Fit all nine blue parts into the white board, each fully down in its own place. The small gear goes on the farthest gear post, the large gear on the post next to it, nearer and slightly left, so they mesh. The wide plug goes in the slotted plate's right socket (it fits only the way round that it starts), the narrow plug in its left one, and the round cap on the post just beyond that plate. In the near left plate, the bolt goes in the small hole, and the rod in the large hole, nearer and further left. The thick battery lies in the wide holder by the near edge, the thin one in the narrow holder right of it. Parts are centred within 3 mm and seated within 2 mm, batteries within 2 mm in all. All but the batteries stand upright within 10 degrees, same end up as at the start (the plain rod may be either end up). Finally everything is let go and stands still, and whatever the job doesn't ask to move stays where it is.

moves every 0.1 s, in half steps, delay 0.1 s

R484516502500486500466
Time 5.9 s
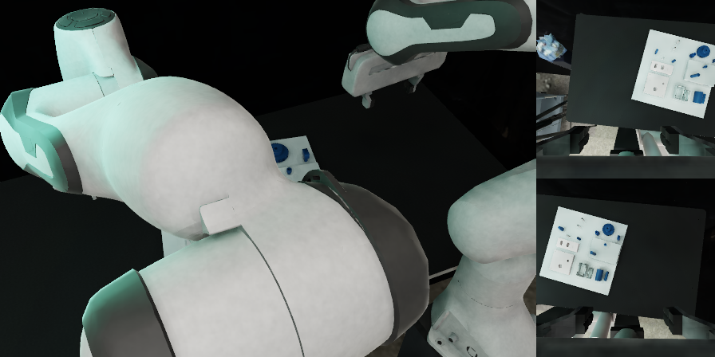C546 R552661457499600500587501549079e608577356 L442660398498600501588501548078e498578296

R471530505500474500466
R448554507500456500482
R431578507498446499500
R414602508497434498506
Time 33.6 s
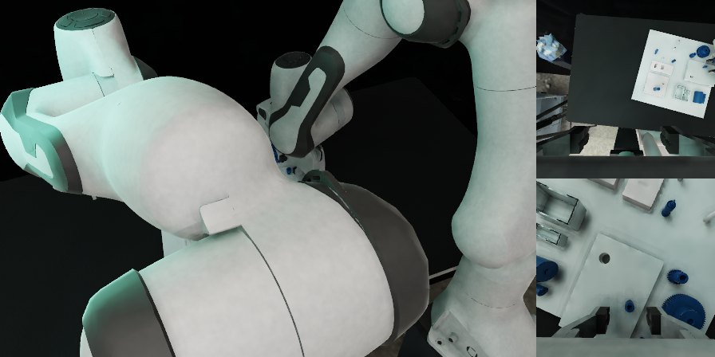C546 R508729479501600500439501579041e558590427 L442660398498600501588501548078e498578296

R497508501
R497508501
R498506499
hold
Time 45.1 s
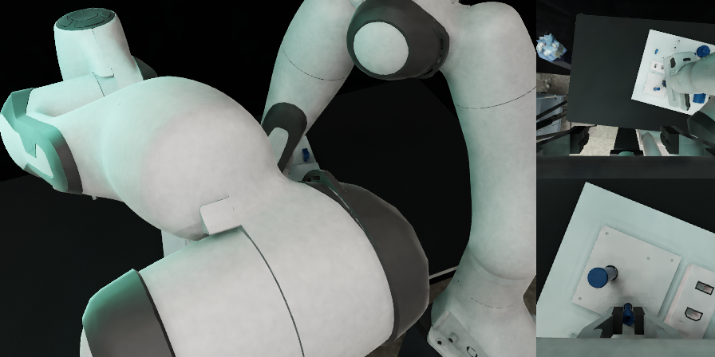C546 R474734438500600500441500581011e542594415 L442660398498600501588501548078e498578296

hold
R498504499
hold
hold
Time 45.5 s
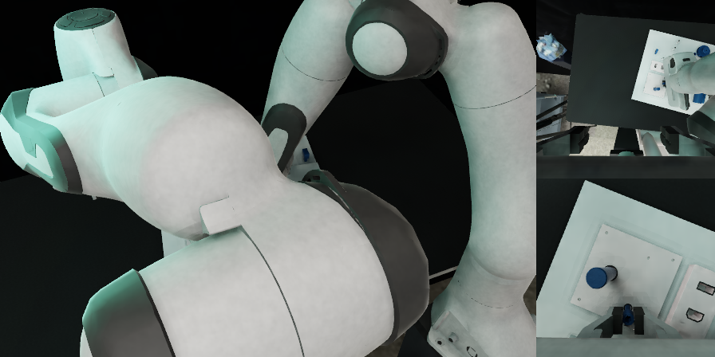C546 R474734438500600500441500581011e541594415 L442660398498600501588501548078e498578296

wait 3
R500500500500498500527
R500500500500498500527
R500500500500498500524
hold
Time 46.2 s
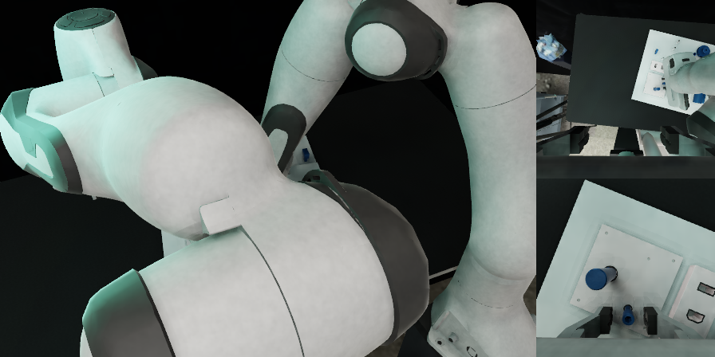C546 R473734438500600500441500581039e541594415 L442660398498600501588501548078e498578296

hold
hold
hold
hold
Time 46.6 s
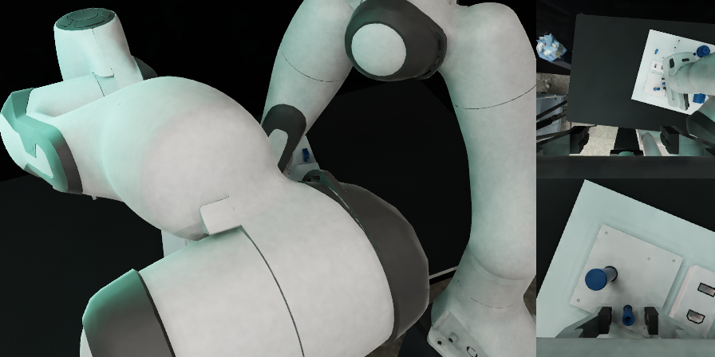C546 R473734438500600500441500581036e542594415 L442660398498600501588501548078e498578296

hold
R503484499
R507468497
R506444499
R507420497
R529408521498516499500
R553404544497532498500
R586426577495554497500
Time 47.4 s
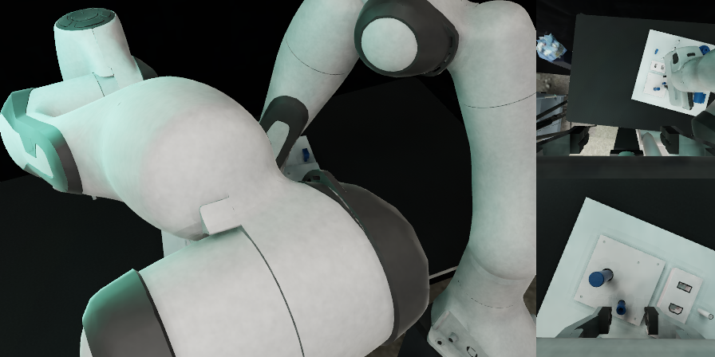C546 R472726442498600501444498583036e546591414 L442660398498600501588501548078e498578296

R608450597495568497500
R622472609495580497500
R624484610495586497500
R620488605494594498500
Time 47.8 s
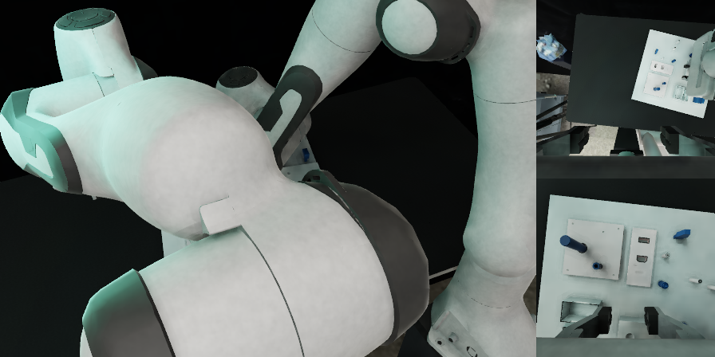C546 R486721460499600502477498597036e553587416 L442660398498600501588501548078e498578296

R611486601496598499500
R607484599496602499500
R605484599494604501500
R600492599494604501500
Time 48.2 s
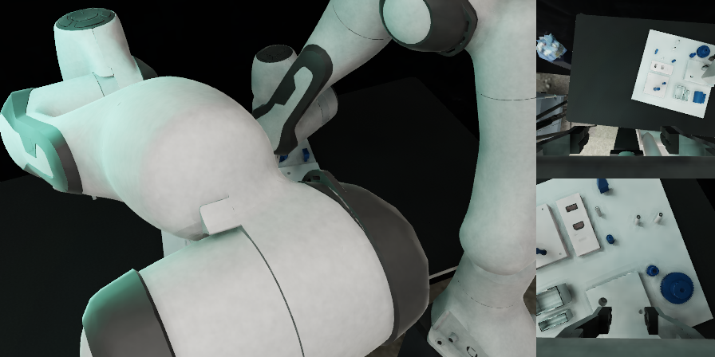C546 R503721479500600502527498596036e556587420 L442660398498600501588501548078e498578296

R595500600494604501500
R573522579494600501500
R552546560493598503500
R525556531493590503500
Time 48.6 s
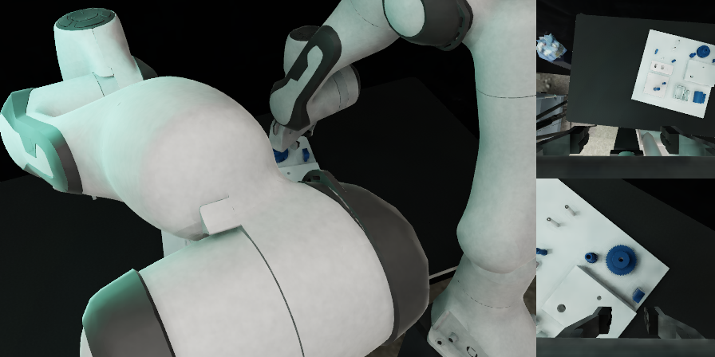C546 R517722494500600502571498571036e558588424 L442660398498600501588501548078e498578296

R507558514494584501500
R498546503496574502500
R493534500496568502500
R492518497498546503500
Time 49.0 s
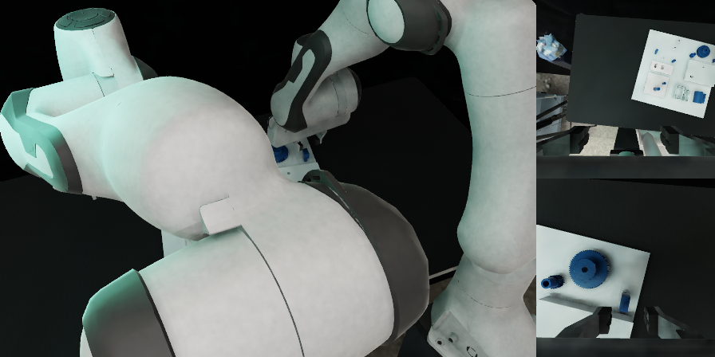C546 R519730496501600500592499539036e554592427 L442660398498600501588501548078e498578296

R494508498499528502500
R497502498499516502500
R498502496499512502500
R498502496498508503500
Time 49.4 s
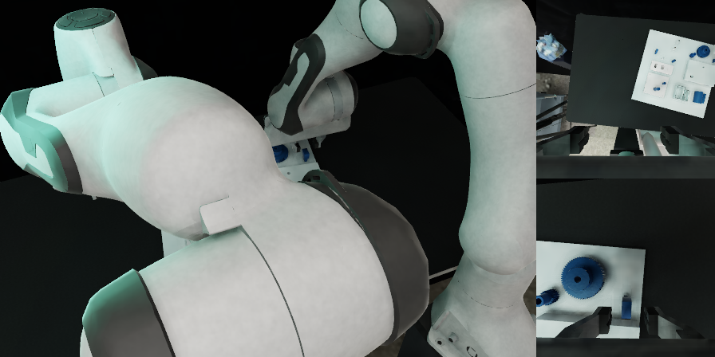C546 R518730496501600501595499531036e553594428 L442660398498600501588501548078e498578296

R499504494498508503500
R499504494
R499504494
R498504496
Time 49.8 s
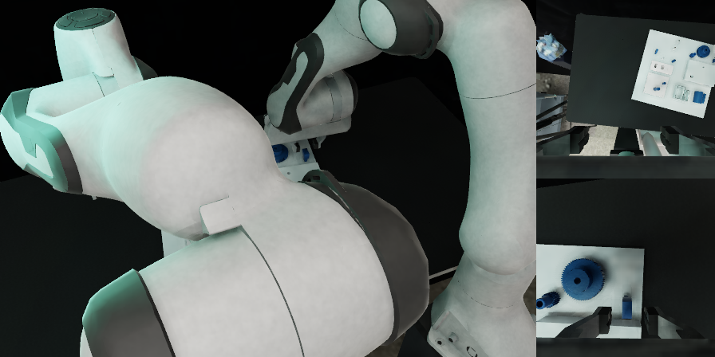C546 R518731496500600500596500527036e552594427 L442660398498600501588501548078e498578296

R499502497
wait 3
R499506502
R498512503500502500500
R498518503
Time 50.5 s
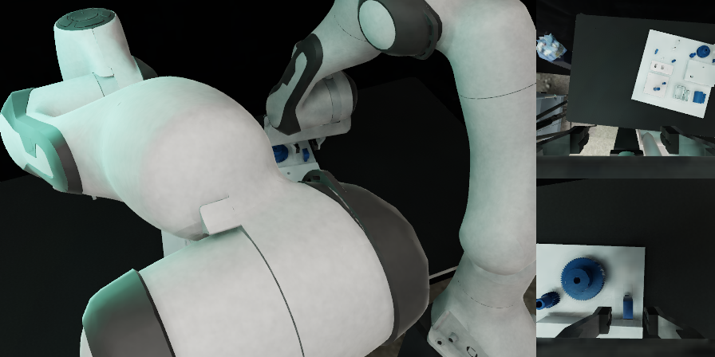C546 R518731495500600500596500527036e552594428 L442660398498600501588501548078e498578296

R496522502
R497520501
R496518499
R496512499
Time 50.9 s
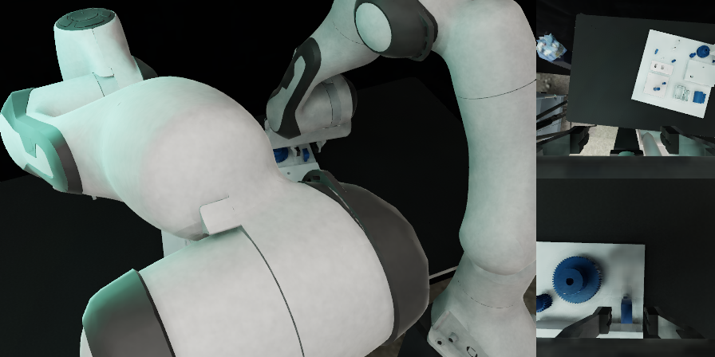C546 R518734495500600500597500526036e551596429 L442660398498600501588501548078e498578296

R497508501
R496504502
R496502502
R496502502
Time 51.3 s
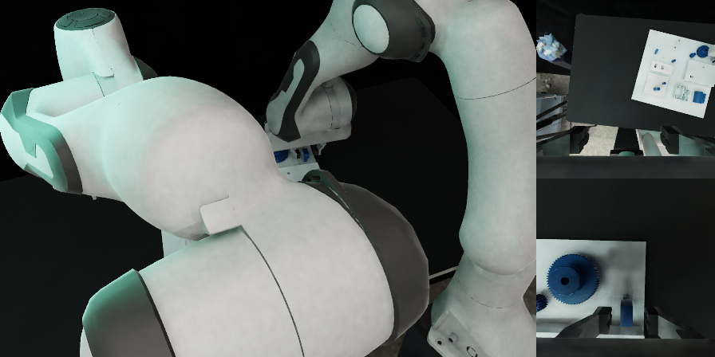C546 R518735495501600500597499526036e551596429 L442660398498600501588501548078e498578296

R496502502
R496504502
R499504502
R501504503
R502504501
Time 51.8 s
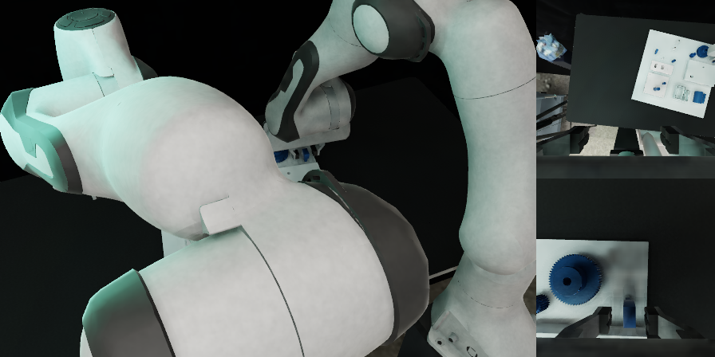C546 R518735495500600500597500526036e550597429 L442660398498600501588501548078e498578296

hold
hold
hold
hold
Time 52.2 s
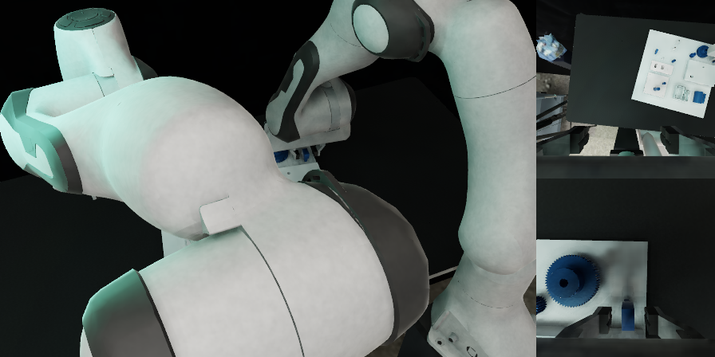C546 R518736495500600500597500526036e551597430 L442660398498600501588501548078e498578296

R500498500500498500464
R500498500500498500464
R502498501500498500479
R502498501500498500489
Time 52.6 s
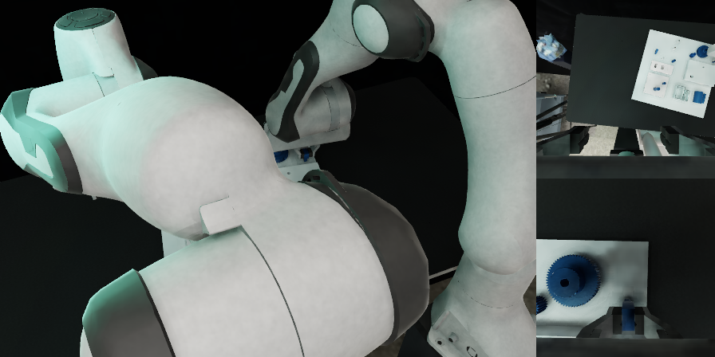C546 R518736495500600500597500526012e551597430 L442660398498600501588501548078e498578296

R502500501500500500489
R502500501500500500489
R502484497
R503468495
R502444494
R499420490
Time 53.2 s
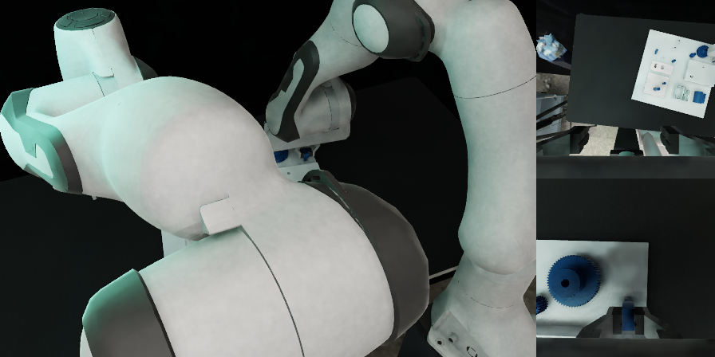C546 R517735495499600500596501526012e551596429 L442660398498600501588501548078e498578296

R465420463
R432426432
R400448404
R387468388497504493490
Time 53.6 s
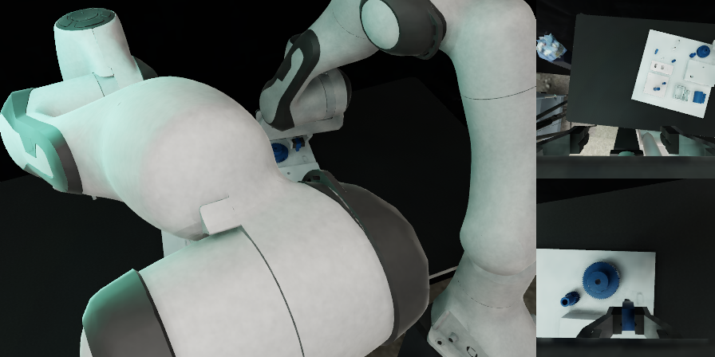C546 R510727493497600501596503527012e552593425 L442660398498600501588501548078e498578296

R386484385498506492490
R389490392498506492490
R391490400500506493490
R390490409499506494490
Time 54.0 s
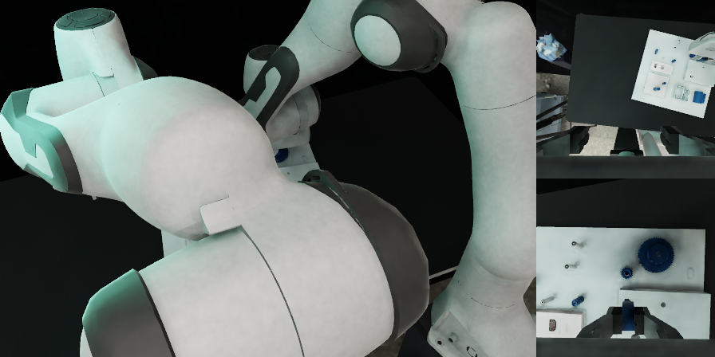C546 R488724475497600500596502527012e546592416 L442660398498600501588501548078e498578296

R387496414499506494490
R384504417500504493490
R400522430501504491490
R416538442501506491490
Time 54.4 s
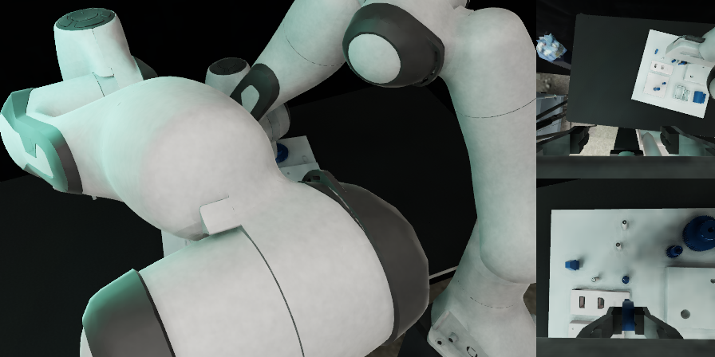C546 R471723461497600499597504526012e540593410 L442660398498600501588501548078e498578296

R447546468501506491490
R471550486503506492490
R488540500503506492490
R497528505502506494490
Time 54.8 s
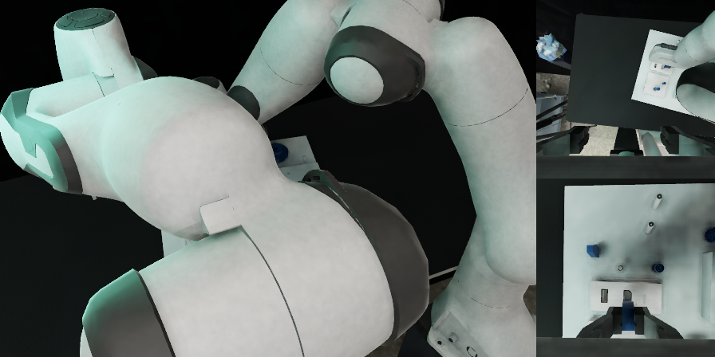C546 R464730455498600499597502525012e534598409 L442660398498600501588501548078e498578296

R497514505502506497490
R498504503504504498490
R498500503504504498490
R499500502504504498490
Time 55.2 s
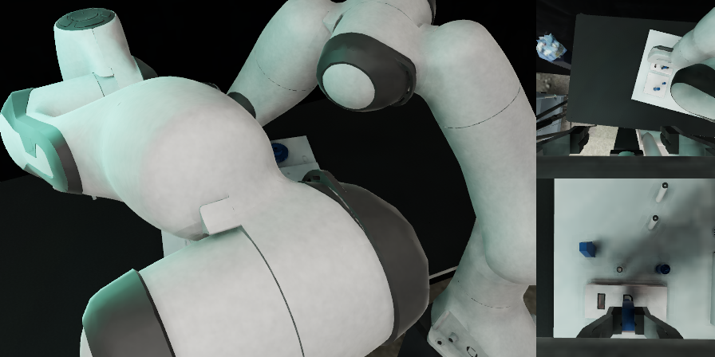C546 R463732456499600499597501525012e533600410 L442660398498600501588501548078e498578296

R499502502502504497490
R501502503502504497490
R501504503
R501504503
R501504503
R501504503
R501504503
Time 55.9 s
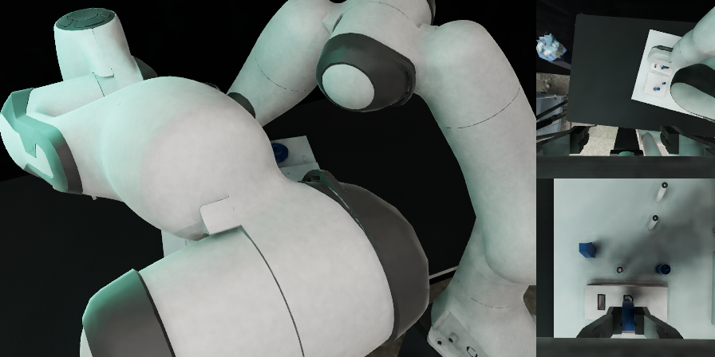C546 R463732456499600499597501524012e533600410 L442660398498600501588501548078e498578296

hold
hold
hold
hold
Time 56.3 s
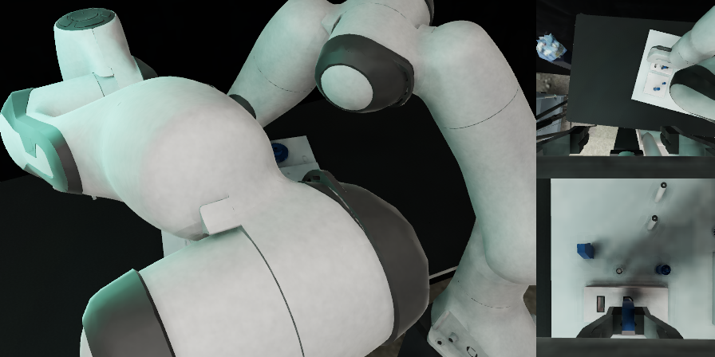C546 R463733456500600500597500523012e532601410 L442660398498600501588501548078e498578296

hold
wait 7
R499500502500502500490
hold
hold
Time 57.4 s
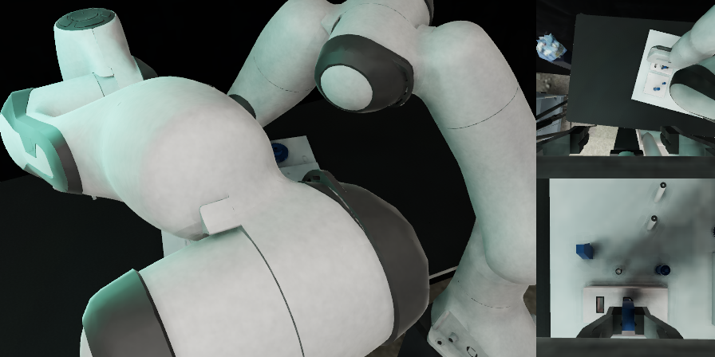C546 R463733456500600500597500523012e532601410 L442660398498600501588501548078e498578296

R500502500
hold
R500504500
R500504500
R500504500
R498504499
R498504499
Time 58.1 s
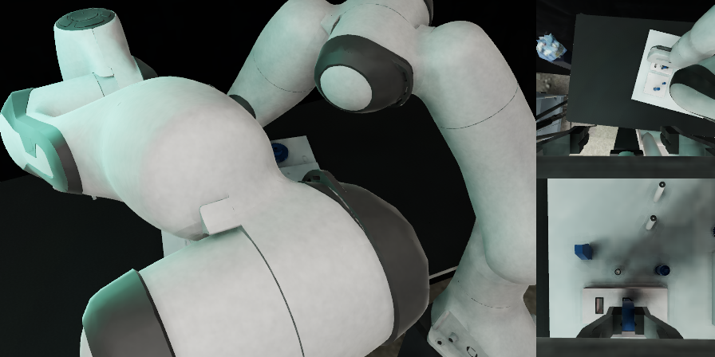C546 R464733456501600500597499523012e532601410 L442660398498600501588501548078e498578296

hold
R497502501
R497502501
R498502499
R498504499
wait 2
R498504499
R498504499
R498506499
R498506499
R498508499
R498508499
R498508499
R498508499
R498508499
R498508499
R498508499
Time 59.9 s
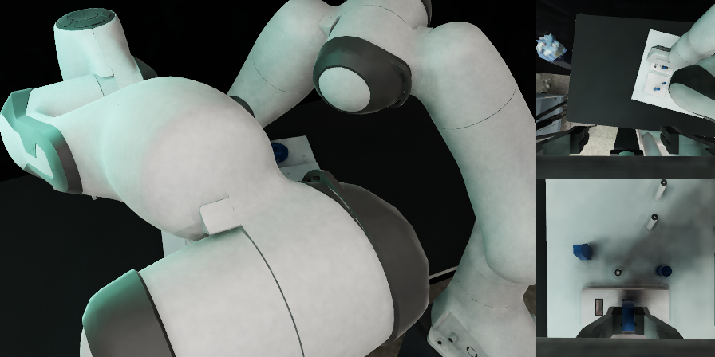C546 R463734457501600500597499523012e532602410 L442660398498600501588501548078e498578296

R501508498
R501508498
R501508498
R501508498
R501508498
R501508498
R501508498
R501508498
R501500498
R502494497
R502488497
R502482497
R502480497
R502478497
R502480497
R502480497
R502482497
R502484497
R502486497
R502486497
R502486497
R502488497
R502488497
R502490497
R502490497
R502492497
R504492498
R504494498
R504494498
R504494498
R504494498
R502494497
R504494498
R504494498
R505494496
R505496496
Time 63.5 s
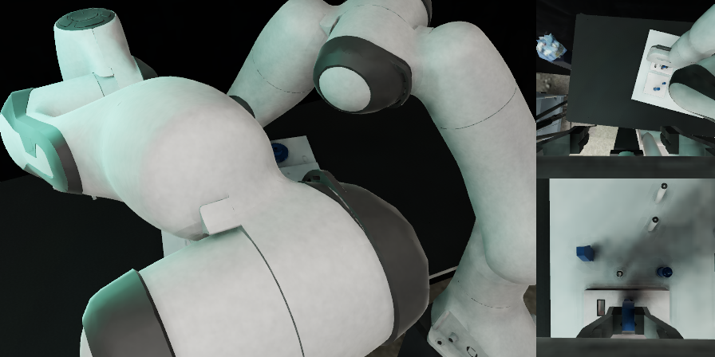C546 R463733457500600500597500523012e532601410 L442660398498600501588501548078e498578296

R505498496
R505500496
R505500496
hold
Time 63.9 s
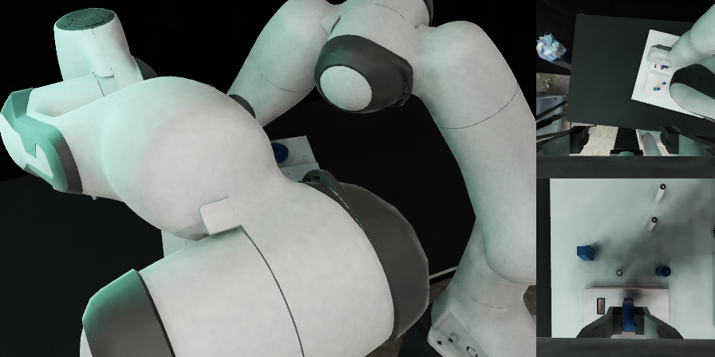C546 R463733456500600500597500523012e532601410 L442660398498600501588501548078e498578296

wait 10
R500502500
hold
R500504500
hold
R500504500
R500504500
R500506500
R499506502
R499506502
R499506502
R499506502
R499508502
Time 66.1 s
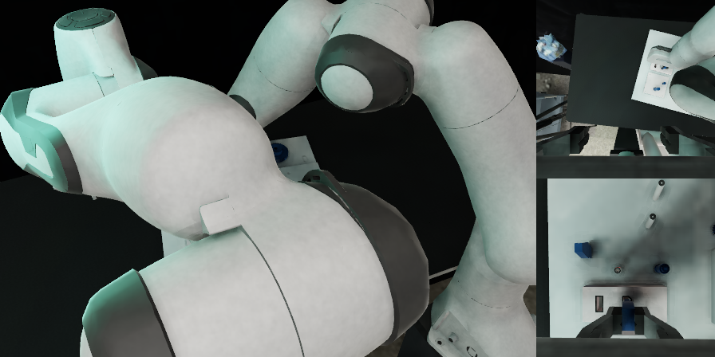C546 R464733456501600499597500522012e532601410 L442660398498600501588501548078e498578296

R498508503
R498508503
R498508503
R495508504
R495506504
R495506504
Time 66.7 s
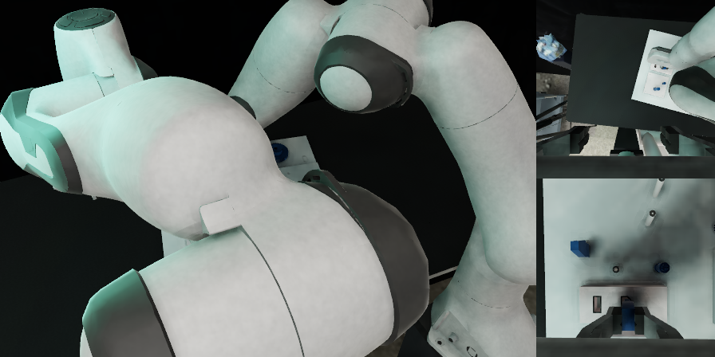C546 R464734456501600499597499522012e532601410 L442660398498600501588501548078e498578296

R495508504
R496508502
R496508502
R496506502
R496506502
R496506502
R496506502
R498506503
R499506502
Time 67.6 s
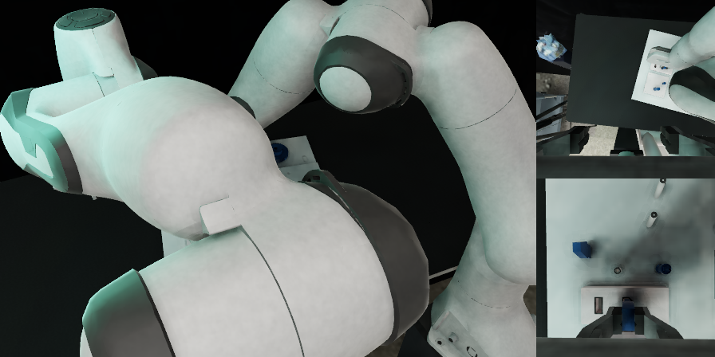C546 R463734456500600500597500522012e532602410 L442660398498600501588501548078e498578296

R501504503
R501496503
R499490502
R500488500
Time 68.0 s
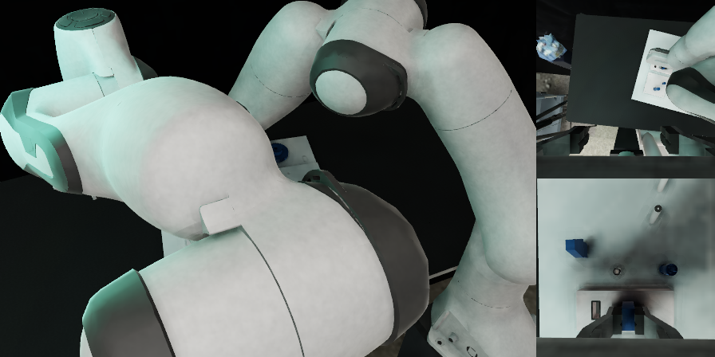C546 R463736456501600500597499522012e531603410 L442660398498600501588501548078e498578296

R500488500
R502490501
R501490503
R502492501
R502494501
R502494501
R502496501
R502498501
hold
R502500501
R502500501
R502502501
R502504501
R502504501
R502504501
R502504501
R502504501
R501504503
R501504503
R501504503
R501502503
R501502503
R502502501
R501502503
R502502501
R500502500
R500502500502498501520
R500502500502498501520
R500502500502498501520
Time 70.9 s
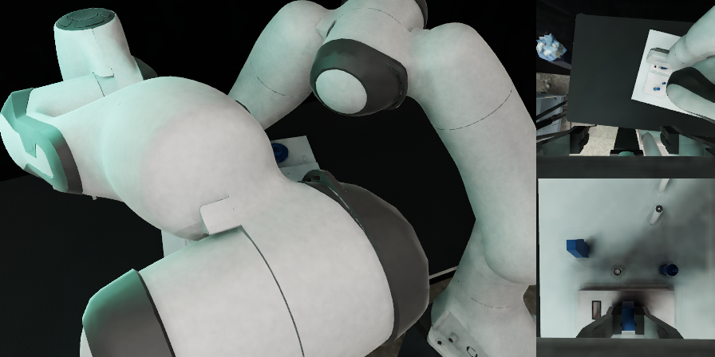C546 R463736457499600500597501523031e531603411 L442660398498600501588501548078e498578296

R503504495
R503504492
R501504491
R501502491
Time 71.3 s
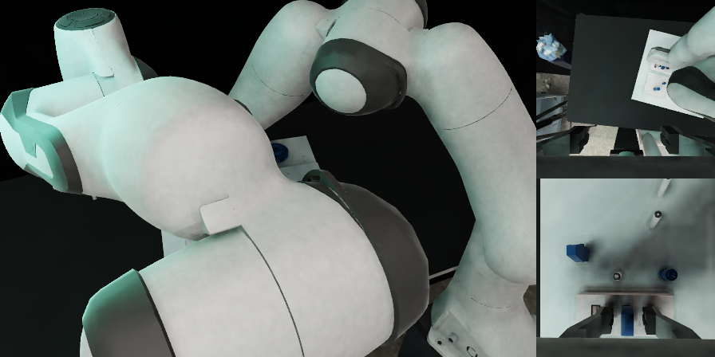C546 R463736457499600500597501523032e531603411 L442660398498600501588501548078e498578296

R504486491
R505470492
R501448498
R498426503
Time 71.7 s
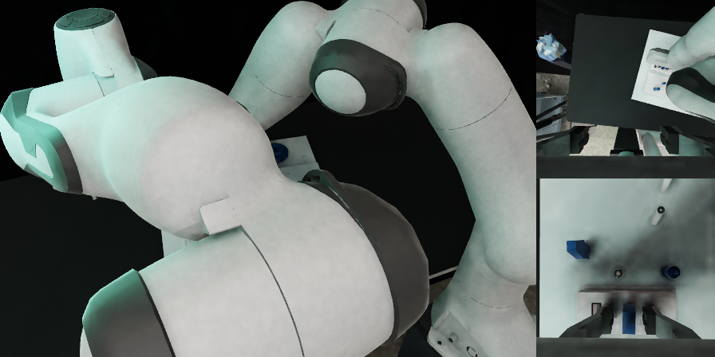C546 R463736456499600500597501524032e531603411 L442660398498600501588501548078e498578296

R468426531
R438434558499498494500
R420460574
R415486583501496496500
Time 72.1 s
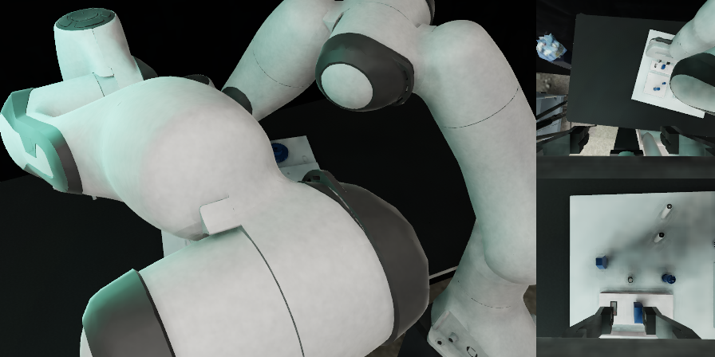C546 R458728460498600500597502524032e532602411 L442660398498600501588501548078e498578296

R431516572501496496500
R450538558502496494500
R470540538502496494500
R482532524502496494500
